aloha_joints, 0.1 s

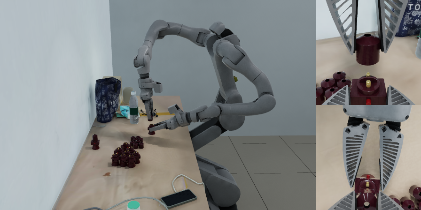R joints 38 -9 -122 -90 29 -1 62, 405 69 155, -13 5 -99, 40 92 0, 27. L joints 118 24 6 -136 -8 19 -8, 388 77 81, 79 -45 -43, -49 -87 1, 50. Camera 552 1782 853, -10 -93 -34, -99 11 0
[2.066, 0.417, 0.109, -2.366, -0.136, 0.327, -0.145, 0.41, 0.662, -0.156, -2.132, -1.579, 0.504, -0.010, 1.078, 0.23]

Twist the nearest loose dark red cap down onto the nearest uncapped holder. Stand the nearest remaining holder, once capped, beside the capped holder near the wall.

[2.064, 0.417, 0.109, -2.365, -0.136, 0.326, -0.146, 0.17, 0.656, -0.154, -2.133, -1.577, 0.503, -0.008, 1.073, 0.10]
